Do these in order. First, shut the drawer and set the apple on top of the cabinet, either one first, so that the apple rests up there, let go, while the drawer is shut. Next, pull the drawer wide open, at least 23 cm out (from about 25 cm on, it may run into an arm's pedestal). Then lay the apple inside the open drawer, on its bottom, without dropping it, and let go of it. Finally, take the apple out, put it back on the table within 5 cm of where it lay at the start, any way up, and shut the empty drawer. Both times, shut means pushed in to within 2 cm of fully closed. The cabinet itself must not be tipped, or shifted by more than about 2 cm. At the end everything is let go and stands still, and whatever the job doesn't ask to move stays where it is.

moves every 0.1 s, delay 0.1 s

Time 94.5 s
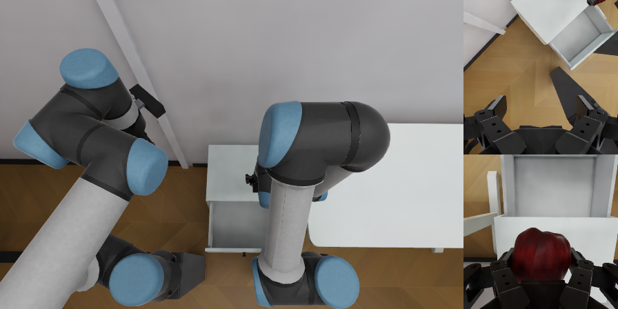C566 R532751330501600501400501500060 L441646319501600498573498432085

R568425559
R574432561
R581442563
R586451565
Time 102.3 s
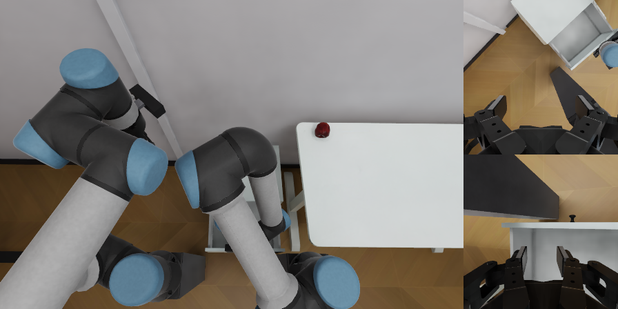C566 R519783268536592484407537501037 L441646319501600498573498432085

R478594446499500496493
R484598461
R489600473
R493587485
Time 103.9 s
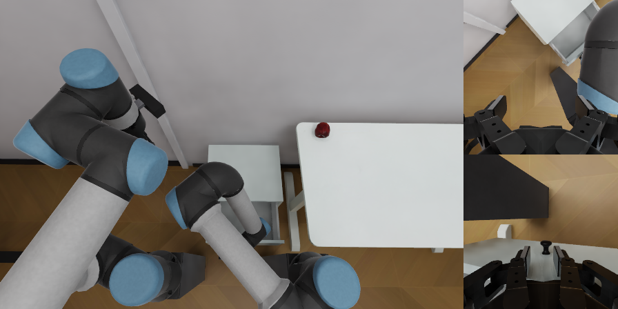C566 R513828268540591491408540500030 L441646319501600498573498432085

R502504591520493503500
R502504592520492503500
R502504593520492503500
R502503586519493502500
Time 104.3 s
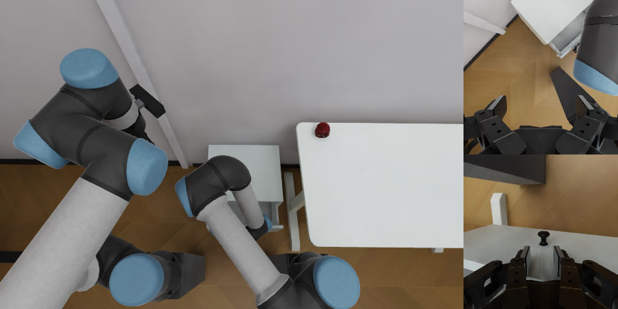C566 R513829288537593508407537500030 L441646319501600498573498432085

R502503580518494502500
R502501565513496501500
R501500552509497501500
R501500540505498501500
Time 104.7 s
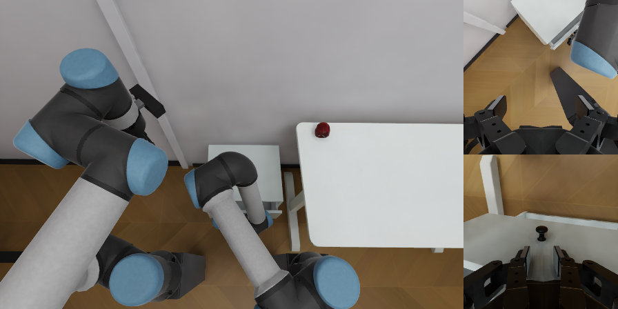C566 R513830307534591522406535500030 L441646319501600498573498432085

R501500533503499500500
R500500523
R500499516
R499499511
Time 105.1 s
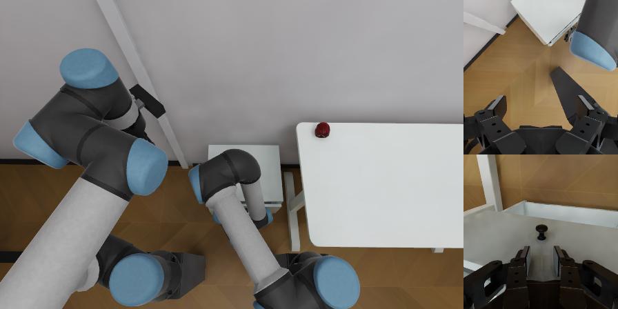C566 R513831314534591525406535500030 L441646319501600498573498432085

R499498508
R499498506
R499498505
R499498505
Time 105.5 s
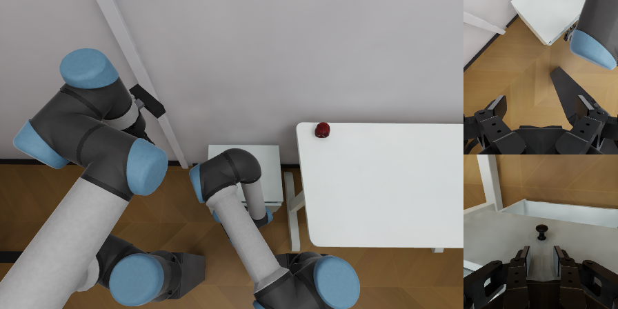C566 R513831316534591526406535500030 L441646319501600498573498432085

R499499504
R499499503
hold
hold
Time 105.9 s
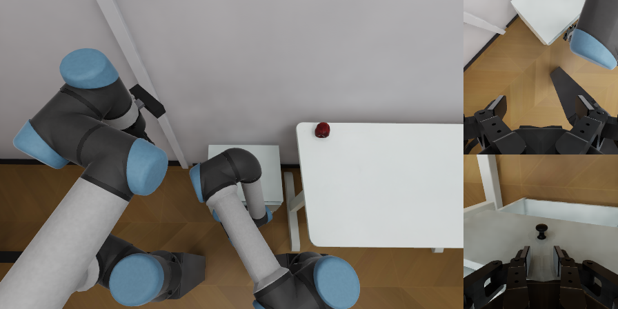C566 R513830317534590526406535500030 L441646319501600498573498432085

hold
hold
R499496490498500503506
R499492481497500505506
R498484476495501507512
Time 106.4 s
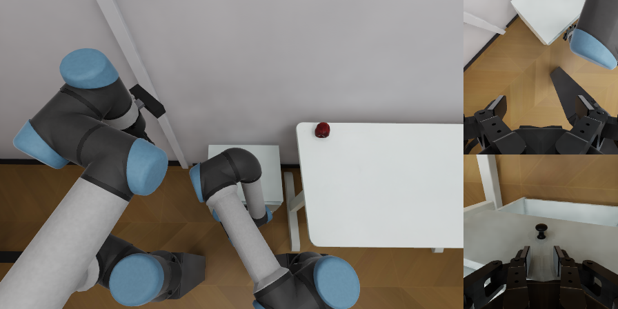C566 R512830317533591526406534500030 L441646319501600498573498432085

R498478474494501508511
R499466479493501510515
R499456484492502511515
R499438489490502514524
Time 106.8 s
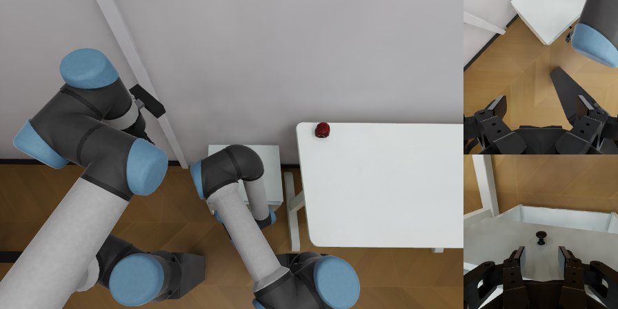C566 R512825312527594522404528500042 L441646319501600498573498432085

R499424493488502517524
R499415494486502519528
R499411495486502520527
R499420495487502518521
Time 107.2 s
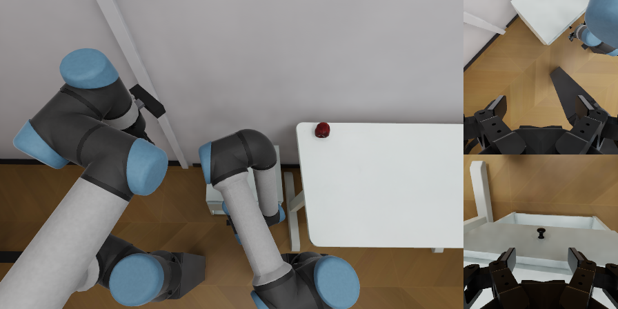C566 R512808310516598512401516499065 L441646319501600498573498432085

R499431495489502516519
R499452495492502511507
R499470495495501507506
R499484495497501504500
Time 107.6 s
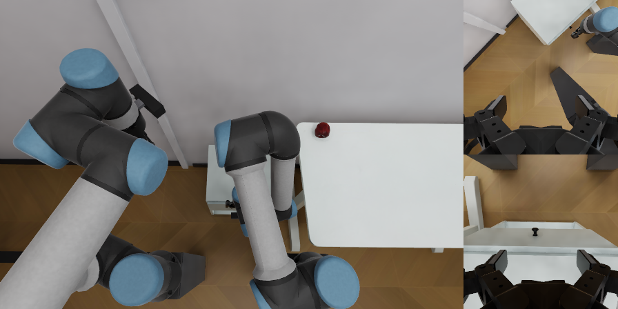C566 R511791310503600503400503500085 L441646319501600498573498432085

R500493496
R500497496
R500499496
R500500497
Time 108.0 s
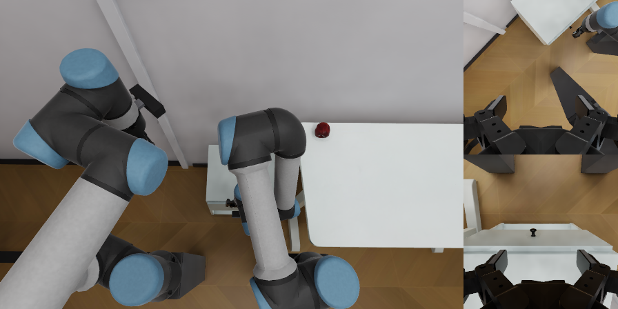C566 R511788310501600501400500500085 L441646319501600498573498432085

R500501498
hold
hold
hold
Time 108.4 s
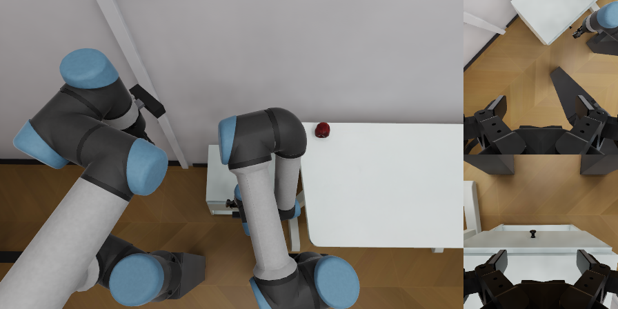C566 R511788309500600500400500501085 L441646319501600498573498432085

hold
hold
hold
hold
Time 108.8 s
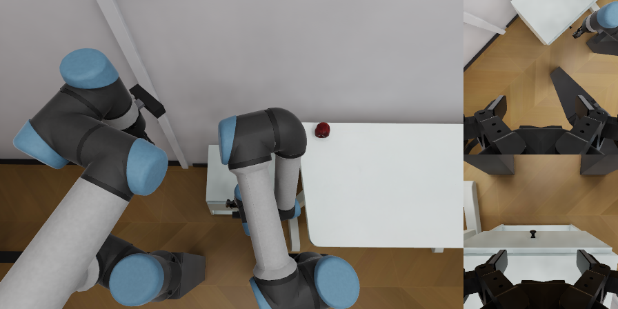C566 R511788309500600500400500501085 L441646319501600498573498432085

hold
hold
hold
hold
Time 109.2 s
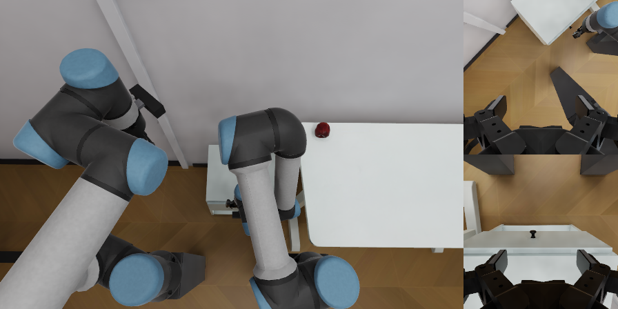C566 R511788309500600500400500501085 L441646319501600498573498432085

hold
hold
hold
hold
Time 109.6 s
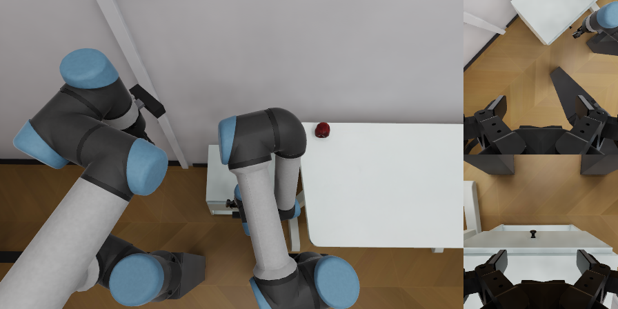C566 R511788309500600500400500501085 L441646319501600498573498432085

done
